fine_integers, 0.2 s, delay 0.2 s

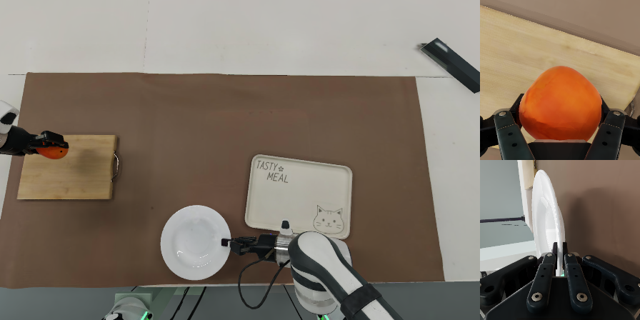R 311 31 88, 1 91 -41, -1 -41 -91, 9. L 609 592 104, 1 -3 -100, 29 -96 3, 71. Camera 473 0 757, 15 -2 -99, 0 -100 2
31103,3093,8764,-19935,232,-49,885,60897,59213,10392,30790,4573,162,7074

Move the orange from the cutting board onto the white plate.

30892,3038,9173,-19911,127,-100,0,60212,59680,11548,31045,4750,-38,3026
